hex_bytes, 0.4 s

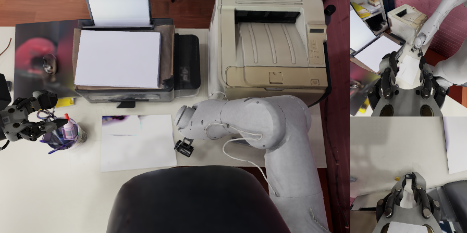R 74 1003 198, 8 99 15, -89 1 46, 14. L -273 561 144, 84 36 41, 49 -16 -86, 55. Camera 1017, 0 97 23, 100 0 0

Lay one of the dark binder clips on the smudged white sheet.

7D18066E8800800800FFF80080080080080080089D
